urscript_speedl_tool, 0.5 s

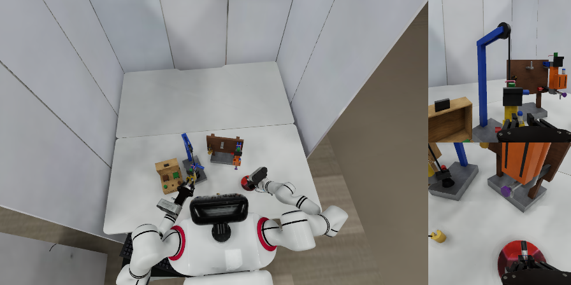R 178 1281 473, -37 82 44, 76 0 65, 9. L -150 1179 432, 40 12 91, 92 1 -40, 21. Camera 1326, -2 87 50, 100 2 0

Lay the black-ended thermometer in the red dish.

speedl(in_tool([-0.013, 0.002, 0.021, 0.00, 0.00, 0.00]), a=5) # right
rq_move(255) # right
speedl(in_tool([0.000, 0.000, 0.000, 0.00, 0.00, 0.00]), a=5) # left
rq_move(167) # left
